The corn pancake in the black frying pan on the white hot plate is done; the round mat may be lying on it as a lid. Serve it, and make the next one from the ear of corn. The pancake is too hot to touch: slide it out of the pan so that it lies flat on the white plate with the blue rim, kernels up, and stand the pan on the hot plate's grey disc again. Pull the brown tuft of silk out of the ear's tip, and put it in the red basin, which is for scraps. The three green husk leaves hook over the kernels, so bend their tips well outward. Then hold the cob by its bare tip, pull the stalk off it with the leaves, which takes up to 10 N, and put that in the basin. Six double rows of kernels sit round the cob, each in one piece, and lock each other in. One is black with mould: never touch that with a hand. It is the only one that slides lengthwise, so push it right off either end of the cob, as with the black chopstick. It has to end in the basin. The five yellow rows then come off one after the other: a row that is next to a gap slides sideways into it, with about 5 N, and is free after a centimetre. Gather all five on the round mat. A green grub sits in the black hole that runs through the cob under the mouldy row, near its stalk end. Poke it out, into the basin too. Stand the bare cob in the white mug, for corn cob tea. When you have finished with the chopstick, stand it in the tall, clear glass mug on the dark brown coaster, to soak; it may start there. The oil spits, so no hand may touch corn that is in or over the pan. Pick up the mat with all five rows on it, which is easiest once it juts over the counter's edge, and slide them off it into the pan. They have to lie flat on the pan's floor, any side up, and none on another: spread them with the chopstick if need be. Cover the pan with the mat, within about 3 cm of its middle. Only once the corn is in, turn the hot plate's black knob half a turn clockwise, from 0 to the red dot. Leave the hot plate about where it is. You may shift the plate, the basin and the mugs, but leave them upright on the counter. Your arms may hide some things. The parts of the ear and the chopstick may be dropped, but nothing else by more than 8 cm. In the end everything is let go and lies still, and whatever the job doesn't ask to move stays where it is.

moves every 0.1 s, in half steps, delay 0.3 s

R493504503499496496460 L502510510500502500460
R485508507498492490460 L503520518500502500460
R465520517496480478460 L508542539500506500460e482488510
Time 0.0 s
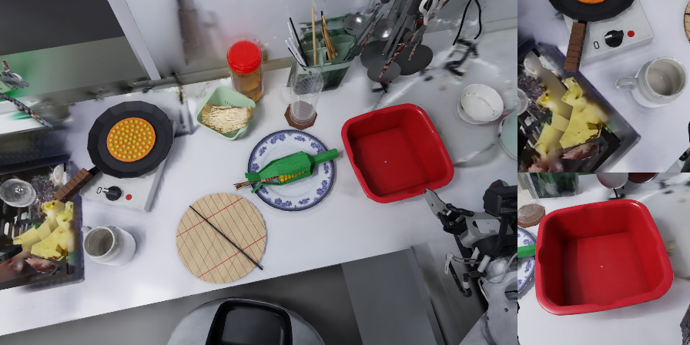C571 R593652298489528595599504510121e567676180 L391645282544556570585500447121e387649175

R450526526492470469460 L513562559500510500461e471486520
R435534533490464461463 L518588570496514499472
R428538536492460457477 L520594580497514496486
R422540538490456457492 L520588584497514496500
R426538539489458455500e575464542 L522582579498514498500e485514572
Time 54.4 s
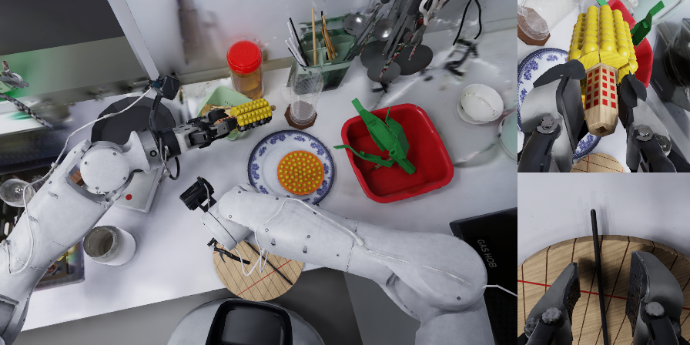C571 R486708288489599510573501569027e563628254 L489659333588520543542425449022e387649242

hold
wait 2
R500490500
R500480500
R502456500e508462509
R506438501e512450510
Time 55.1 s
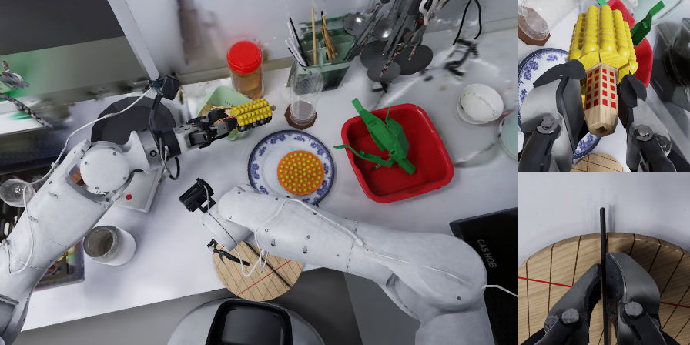C571 R485708287489599509573502569003e564627254 L489659333588520543542425449022e387649242

R517422505
R527416501
R524426499
R518438501
R512458500e512454500
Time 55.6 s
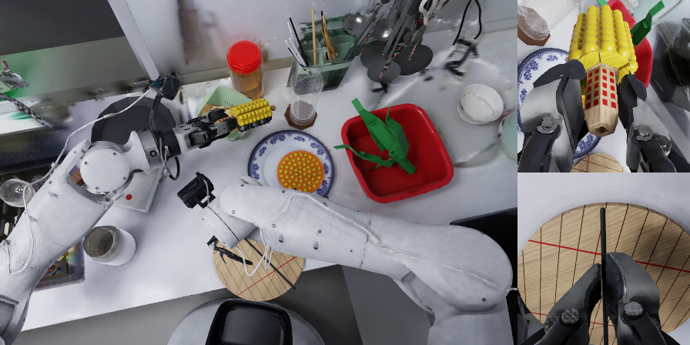C571 R488695286489599508573502569003e567619255 L489659333588520543542425449022e387649242

R509472502e506454501
R509488504
R505496503
hold
hold
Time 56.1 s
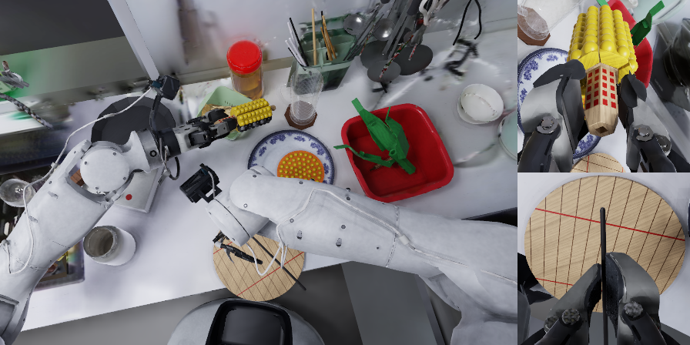C571 R491683286489599509573502569003e571610255 L489659333588520543542425449022e387649242

hold
R512498500
R524498499500504502498
R556496497499510504498 L511500496500502502490
R580494495499514506498 L523502492502502502490
R607492496500518508498e603490443 L553504480507504503490
R619490493498518511498e610492428 L578508471511506502490
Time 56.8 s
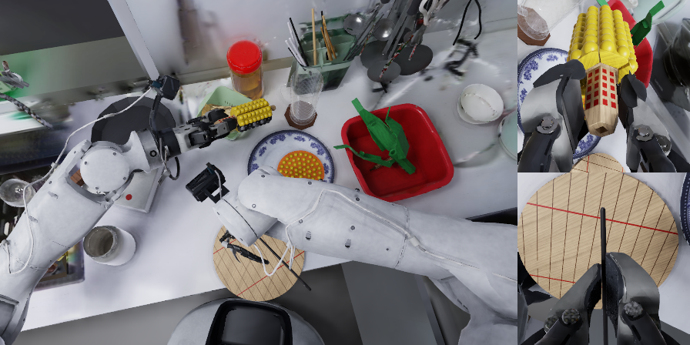C571 R495683286488599509574503567003e576609253 L489659333588521543543425449022e388649242

R629492495498520511498 L604508459513508504490
R629492493500520510498 L616510455515508505490
R627490492500520510498 L625508449515510503490e571536509
R627488492498522511498 L623510452515510503490e579536507
R623490494500522510498 L621512452513508504490
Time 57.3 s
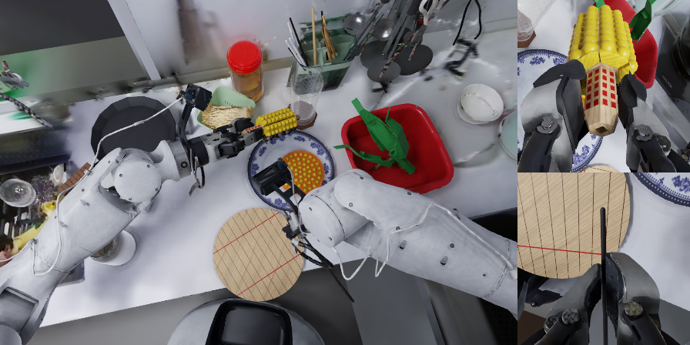C571 R523681284482598510583510555003e600608237 L505662328588521542544432442022e395653244

R621490495500520510498 L620514454513508506490
R601492497500516508498 L621510454515508505490
R586492500499516506498 L620512454515508505490
R555494510499510504498 L604516459511508504490e580512501
R537496521501508504498 L589520466509506502490e572512494
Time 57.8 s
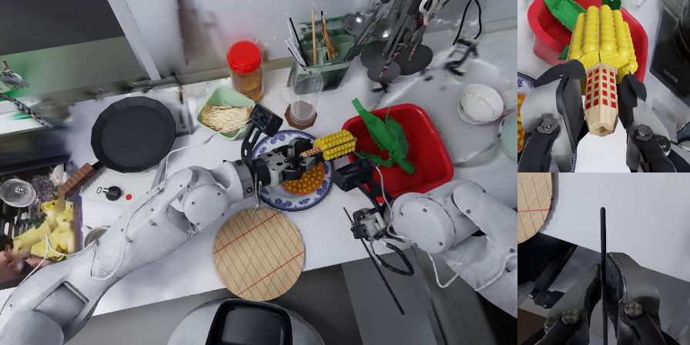C571 R554679282475596513589518541003e616608213 L535665317590521539543443430022e413659247

R509496535 L553530480504502501490
R492498544 L528538486
R485500538 L509534496
R489500527 L505528495
R494500513 L504512497
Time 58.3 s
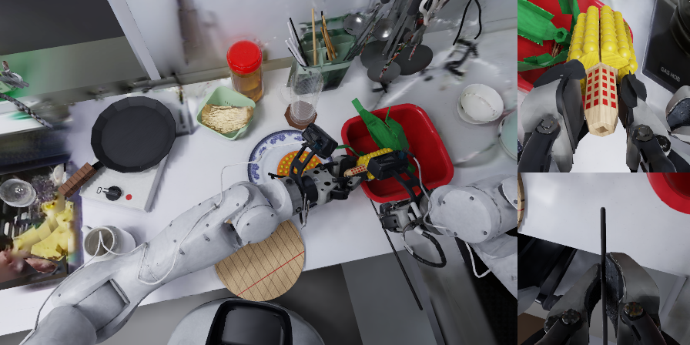C571 R564678287472595514592522534003e618609208 L555671309591520537542450424022e428662248

R497500505 L504504497
L504498497
hold
hold
hold
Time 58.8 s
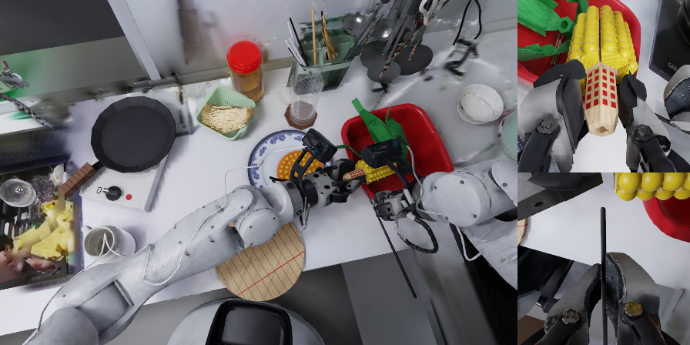C571 R562678292472595514591522534003e616608214 L556675309591520537542450424022e429662247

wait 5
R497502507496498499498
R495504515491496498498
R497504517491496498498
R501506516491498498498
R511506512
R516506509
R526508507
R532510510e500488500
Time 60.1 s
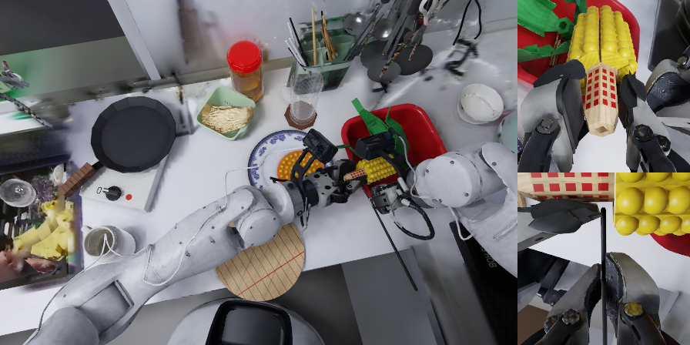C571 R562679295473596508591522536003e613608220 L556675309591520537542450424022e429662247

R537510511e500488500
R538506515
R536506516
R537508513
R537508513
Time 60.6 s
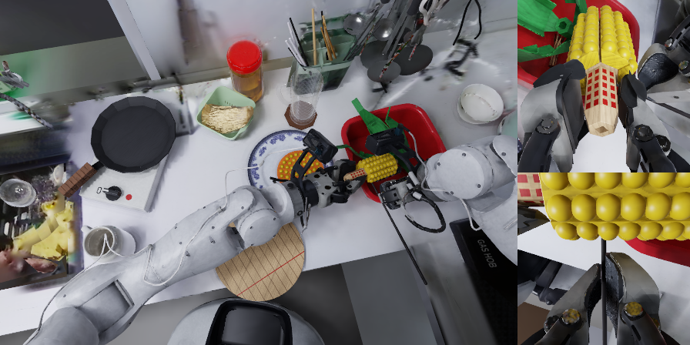C571 R568681298473596507591523536003e612607221 L556675309591520537542450424022e429662247

R537510513
R531508510
R526508507
R513506504
R506504499e500490502
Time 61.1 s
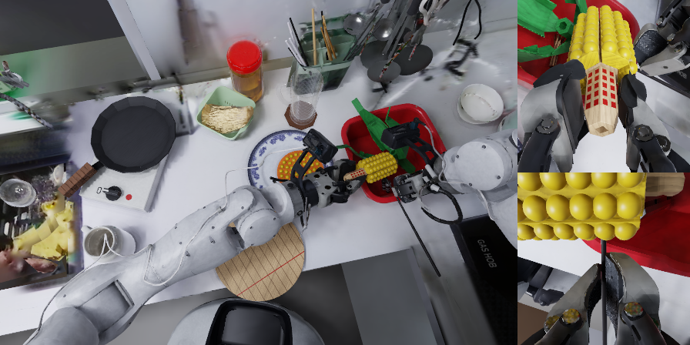C571 R576682301473596508591523536003e612607221 L556675309591520537542450424022e429662247

Re500490500
hold
hold
hold
hold
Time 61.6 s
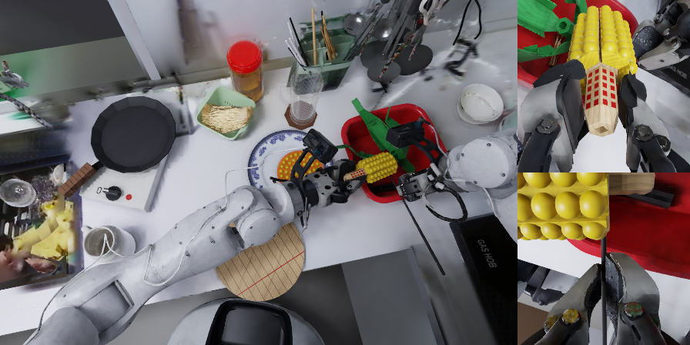C571 R579683302473596508591522535003e612607222 L556675309591520537542450424022e429662247

R505498495 L489494496
R510496488 L478488492
R518492478 L457478486504502501490
R523490471 L442472483509502502490
R510486478502494498498 L433478482524508510490
R497486484502490498498 L431488483540514515490
R484484489502486500498 L429498481550518519490
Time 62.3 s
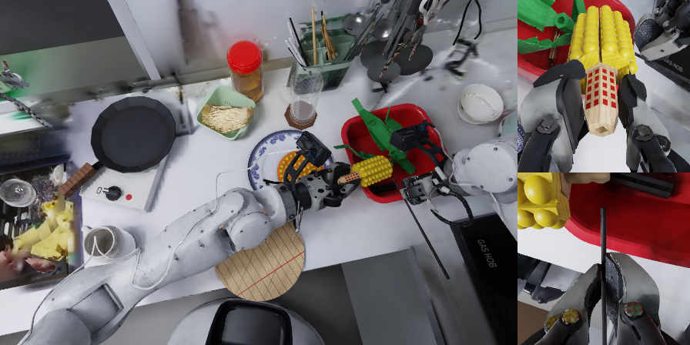C571 R581682299473596508591523535003e613606219 L551673306591520536541452423022e423662246

R482484493504486497498 L429498481555520522490
R481482496504486497498e498478502 L429498481555522522490
R478482494502484498498e496476503 L431496483557522522490e429468493
R478484494504484497498 L431500483557520522490e435468488
R475486495504484497498 L433498482554520518490
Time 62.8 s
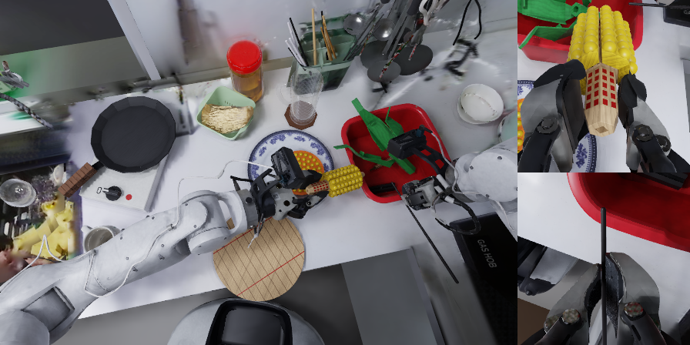C571 R578679296474596507587521545003e614605217 L533671301593522530533492406022e404656246

R472490493502482498498 L435500480554522518490
R470492492504480497498 L441502479554522518490
R468496492504478497498 L445502478556524516490
R464498493504476497498 L448502475556526514490
R460502492506472497498e491484516 L450502475555526512490e460468481
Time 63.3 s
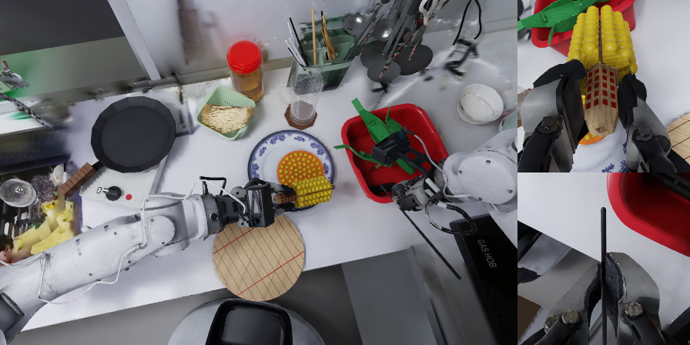C571 R572676294475597505579518558003e613601218 L517671297594525524511545411022e388647245

R455506490506470497498e489482516 L454502474555526510490e466472480
R455512486503470495498 L456504474553526508490
R451514487505468495498 L460504473553526508490
R446518486505464495498 L464506470554530506490
R444522484505462495498 L468504470554532506490
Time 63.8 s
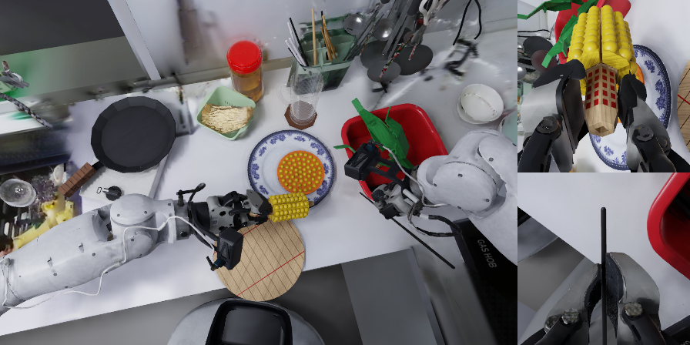C571 R562676292476597503564513576003e612599221 L505672290596525514486583446022e378638242

R444524484503464495498 L466508474552530506490
R444524482504464497498 L466508474554530506490
R444524484506464497498 L468508474554530506490
R444524482505464495498 L468508472552530506490
R446526484503464495498 L470506471552532506490
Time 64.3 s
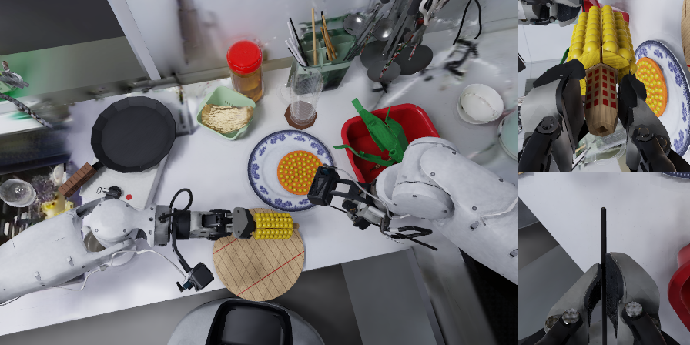C571 R548681289480598501537507593003e607599228 L497673282596527500473596498022e372631240

R448530486504466497498 L470506471552532504490
R459538488504474497498 L477506478541524502490e491492487
R465546488502480498498 L482512483529516503490e494498489
R480564492500488498498e487546517 L490516490515508501490
R491576496500494498498e490556510 L493518497506504501490
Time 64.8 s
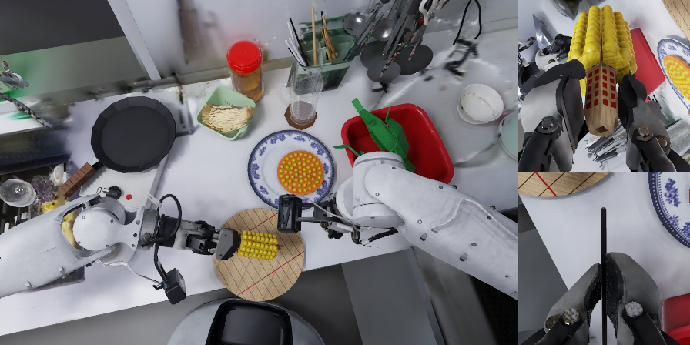C571 R535687286483599500507501600003e602602235 L490676274593535488475584549022e370627239

R497572494 L496518501
R495560495 L500516500
R500542498 L500508500
R502530498 L500504500
R502514502
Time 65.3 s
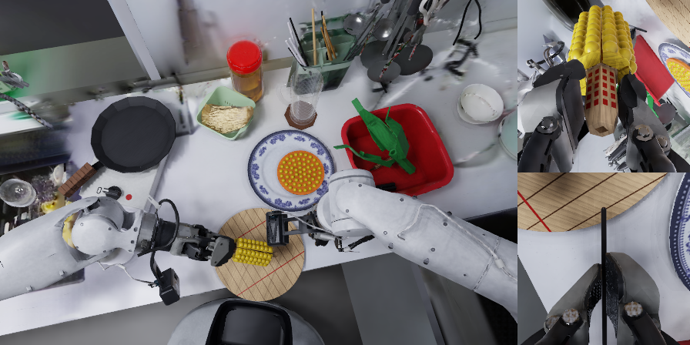C571 R531702284485599499499500600003e598610239 L488680272592537486478578559022e369627238

R502506500
hold
hold
R500502502500500500538
R500502502500500500538
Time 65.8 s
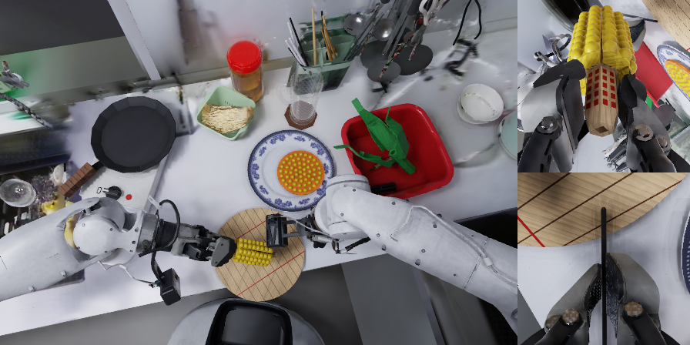C571 R531707284485599499499501600003e597613239 L488680272592537486477578559022e370628238

R500502502500500500529
R500500500500500500509
hold
hold
hold
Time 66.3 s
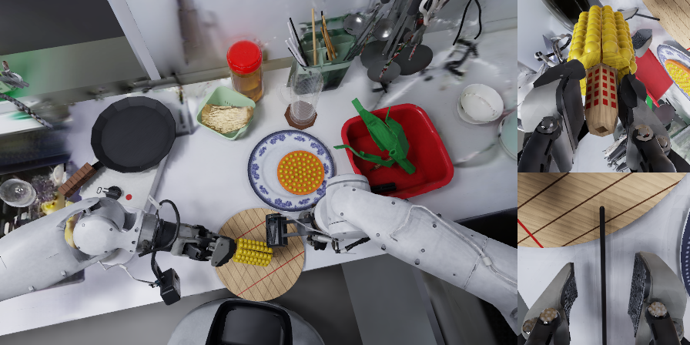C571 R531707284485599499499501600039e597613239 L488681272592537486478578559022e370628238

hold
R500488500
R500476500
R498452500500500502500 L502500500
R498434498499500504500 L504502497
R486430491494504513500 L510508488
R474434483488508523500 L515514481
R459436467479510537500e527504472 L525520469
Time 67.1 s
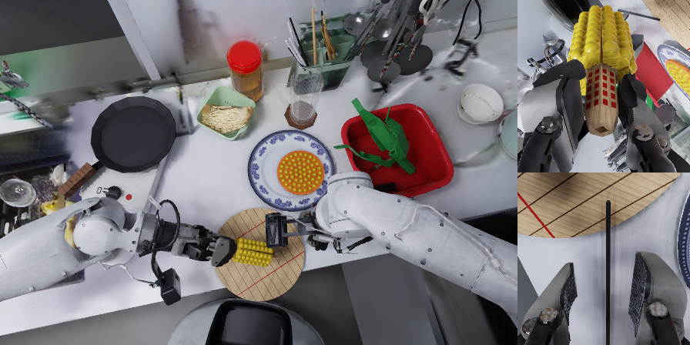C571 R530701283484599498499502600039e599611238 L488681272592537486478578559022e370628238

R447434457474512546500e530516466 L530524464
R448448453473514548500 L529522460
R452458454473512548500 L526520464e507508507
R466486462473512542500 L518512476e506500511
R476508470476512535500 L510504488
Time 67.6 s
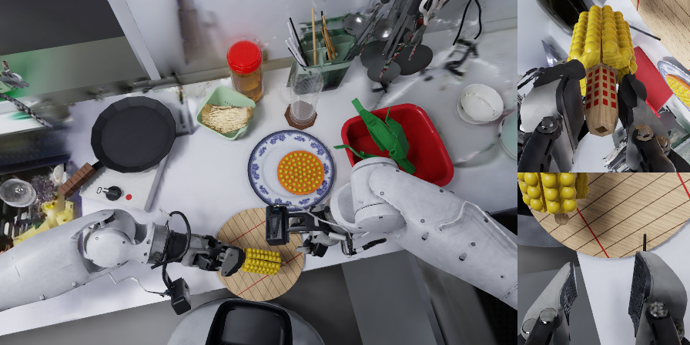C571 R520684275455588484503520598039e604610233 L493686267592538486477577559022e371632238

R479526476482508524500 L506498497
R478530480489506516500 L504498499
R479524486493502507500
R484518491
R491508498e496516499 Le500488508
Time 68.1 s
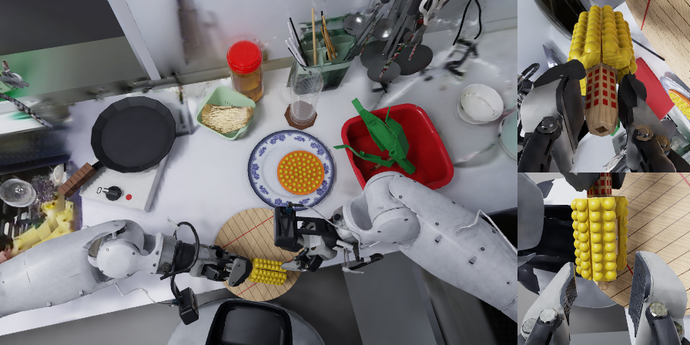C571 R512683266429566474502539592039e607617228 L496688263592537486477578559022e372633239

R498504500e501512496 Le500488508
hold
hold
hold
hold
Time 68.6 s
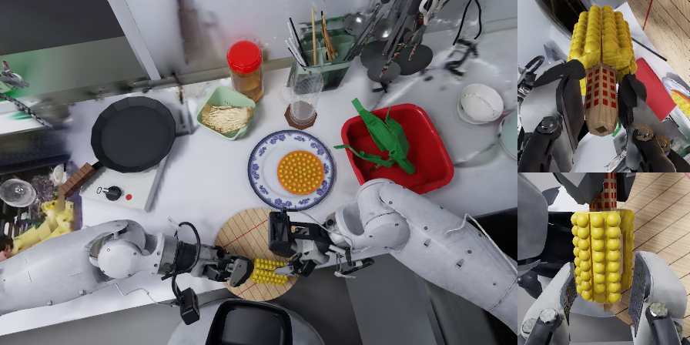C571 R509686265428564472501541591039e606621228 L496688263592537486478578559022e373632240

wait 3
R496504499502502502494
R491508498504502501494
R492510491502500500495
R493508493
R495504495
R497502496
R497500496
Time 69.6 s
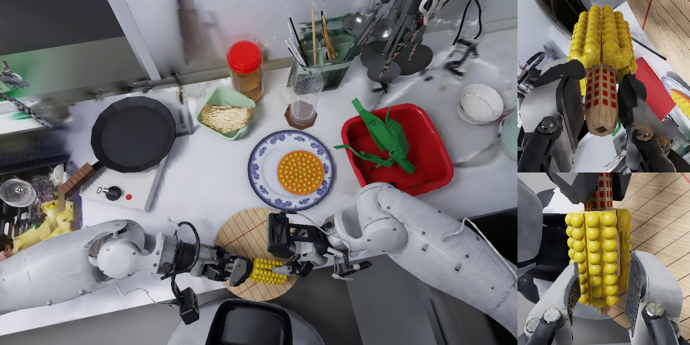C571 R508688265427564475503539592034e607622227 L496688263592537486478578559022e373632240

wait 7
R500502498500500500467
R498504498500500500467
R500502498500500500480
R500502498500500500481
R501504504500500500481
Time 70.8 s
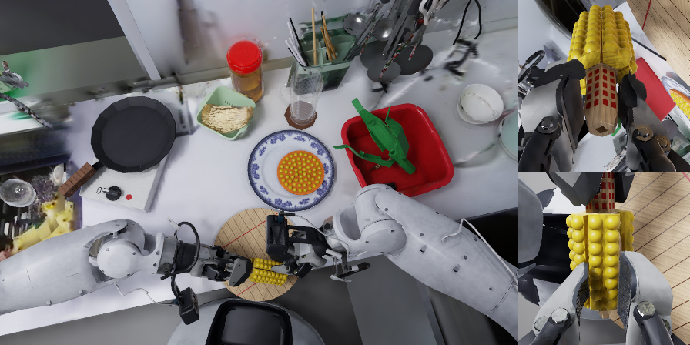C571 R507688264427564475502539592020e606622227 L496688263592537486478578559022e372632240

R500506508500500500481
R500508512
R501508514 Le500488510
R501508518 L502496498e500486510
R502508520 L501496496
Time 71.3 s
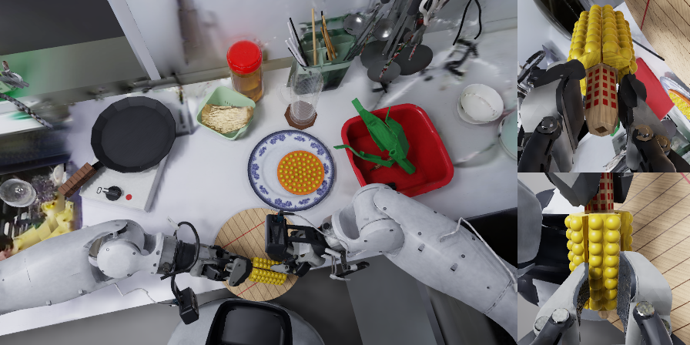C571 R507688265427564474502539592020e606622228 L496689263592538486477578559022e372631240

R501510524 L501496494498498498490
R499512525504498499490 L502500498
R489508529517486493490 L498508498485482497490
R481502530526478489490 L492516502474468493490
R470494536536470485490 L487524496466458490490
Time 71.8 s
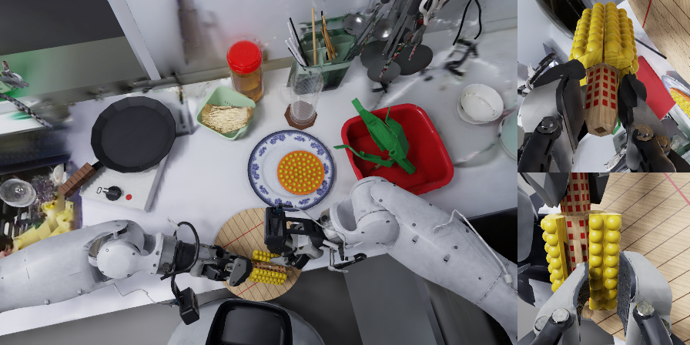C571 R507691269428564475502538592020e603623231 L496688263592537487478578559022e372630241

R468496543543464481490 L485528495459450490490e489504474
R465494541541466482490 L486528491458450482490
R470494536538470485490 L486530491460454473490
R479496527528476488490 L488528490468462472490
R481496518521482492490 L490528492472468473490
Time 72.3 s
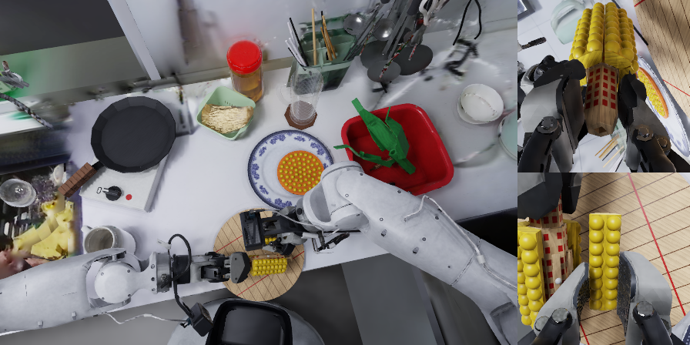C571 R501692277443580480482512598020e596622239 L495689265596525512473592527022e370632236

R488496512513488493490 L493522493482478481490
R493496507507492497490 L494522491488486490490
R499498506 L497514493493494497490
R501498506e499486504 L499512494
R501496504e499486504 L499508496
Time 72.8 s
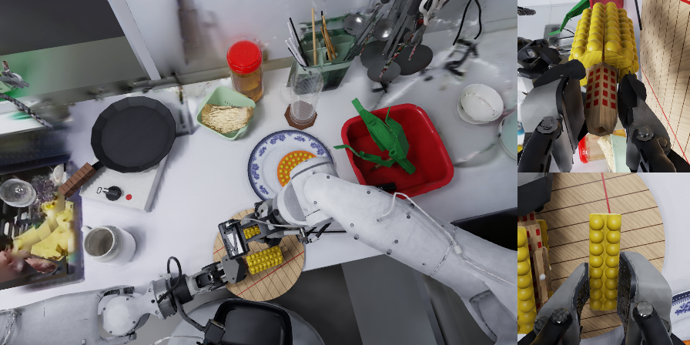C571 R497692282453588488466495594020e589621244 L493692265593507537492600500022e372639230

R503498506 L499508496
L499508496
L499508496
L499508496
L497508496
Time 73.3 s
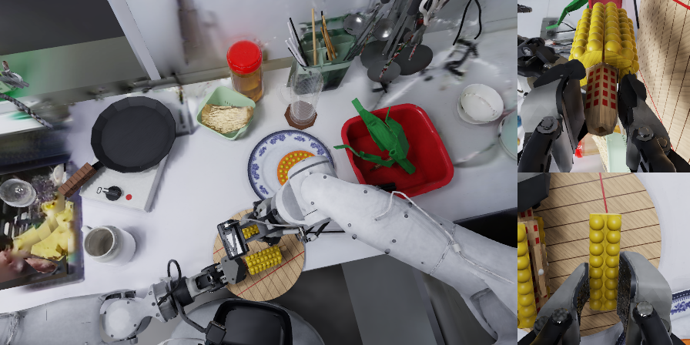C571 R496692283454588488465494593020e589619245 L493693265592507538493600497022e373640230

L499506496
L499504496
L499504496
L500504498
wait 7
R500500500500500500521
R500500500500500500521
R500500500500500500518
hold
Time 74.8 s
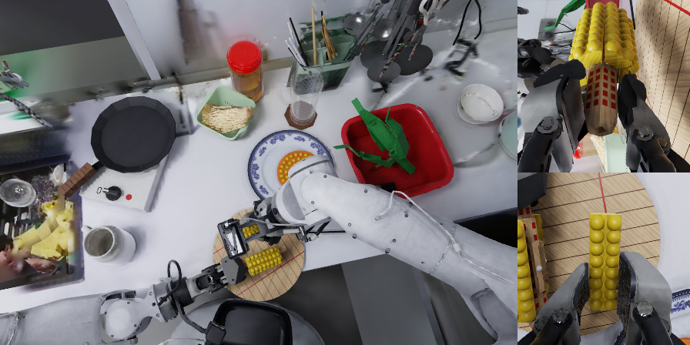C571 R497692283454588489465494594021e589619245 L493694265592508538493600497022e373640230

hold
hold
hold
R501486496
R502472491 L500500498
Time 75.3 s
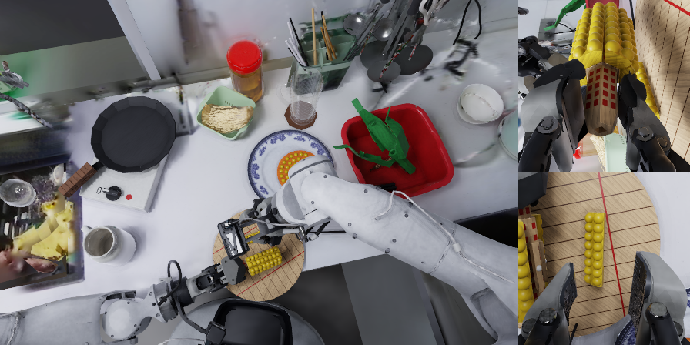C571 R497692283454588489465494594040e589619245 L493694265592508538493600497022e373640230

R510468480500500498500 L500500498502498498490
R519470470498500498500 L498498500
R525486452493500497500 L498500500501496496490
R529500439491500496500e529474480 L498500502501496496490
R523506449491498496500e520478486
